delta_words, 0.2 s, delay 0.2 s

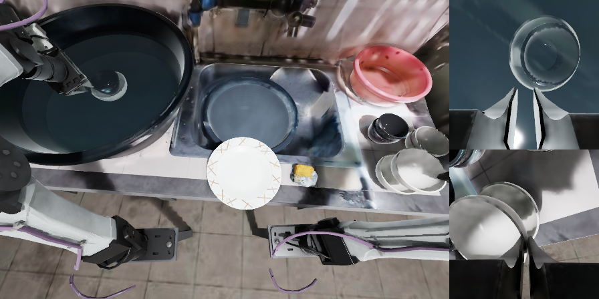R 567 436 114, -2 87 48, 83 29 -48, 4. L -412 433 389, -19 76 62, 83 -21 51, 19. Camera 752, 1 92 39, 100 -2 0

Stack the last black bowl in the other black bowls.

R right 2 down 9 near 4 tipaway 1 tipleft 1 close 4 L left 7 down 9 away 7 cw 1
